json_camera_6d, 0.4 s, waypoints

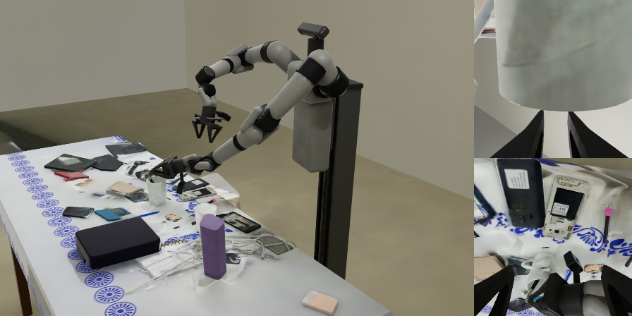R -130 -82 2072, -15 96 22, 68 27 -69, 74. L -326 51 1999, -95 18 25, -18 32 -93, 19. Camera 865, 0 -94 -34
{"right": {"position": [-0.130, -0.082, 2.072], "rotation": [0.721, -0.048, 0.692, 0.677, 0.265, -0.687], "gripper": 0.074}, "left": {"position": [-0.326, 0.051, 1.999], "rotation": [0.245, 0.930, 0.274, -0.183, 0.321, -0.929], "gripper": 0.019}}

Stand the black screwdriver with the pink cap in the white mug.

{"right": {"position": [-0.130, -0.082, 2.072], "rotation": [0.721, -0.049, 0.691, 0.677, 0.265, -0.687], "gripper": 0.075}, "left": {"position": [-0.226, 0.039, 1.961], "rotation": [0.538, 0.811, 0.228, -0.155, 0.361, -0.920], "gripper": 0.020}}
